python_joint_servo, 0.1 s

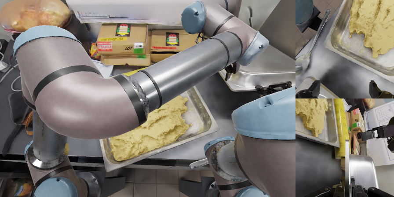R joints 16 -103 134 -81 -34 -28, 402 -413 216, 71 56 -43, 50 3 86, 11. L joints 37 -56 64 -94 -111 -7, 460 -252 222, -33 -18 -93, 64 68 -35, 88. Camera 81 2 769, 43 4 -90, 4 -100 -3
right.servo_j([0.273, -1.790, 2.331, -1.413, -0.591, -0.490])
right.gripper.move(0.011)
left.servo_j([0.653, -0.975, 1.118, -1.643, -1.943, -0.119])
left.gripper.move(0.088)

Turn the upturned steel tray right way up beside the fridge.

right.gripper.move(0.000)
left.servo_j([0.714, -1.026, 1.284, -1.882, -2.071, -0.283])
left.gripper.move(0.077)
